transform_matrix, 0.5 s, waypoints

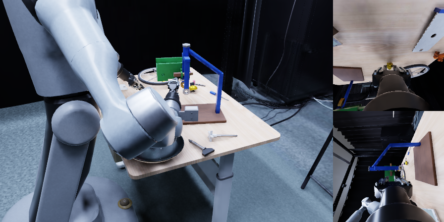R 387 17 183, 48 88 4, 1 4 -100, 26. L 352 303 28, 70 6 -71, 0 100 8, 27. Camera -24 -905 628, 33 81 -49, 93 -38 -1
right matrix: 0.876 0.013 0.481 0.387 -0.482 0.035 0.876 0.017 -0.005 -0.999 0.037 0.183; gripper: 0.026
left matrix: -0.715 0.000 0.699 0.352 0.057 0.997 0.058 0.303 -0.697 0.081 -0.712 0.028; gripper: 0.027

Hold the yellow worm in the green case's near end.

right matrix: 0.876 0.014 0.483 0.387 -0.483 0.035 0.875 0.017 -0.005 -0.999 0.037 0.183; gripper: 0.025
left matrix: -0.714 -0.003 0.700 0.352 0.054 0.997 0.058 0.304 -0.698 0.079 -0.711 0.017; gripper: 0.016
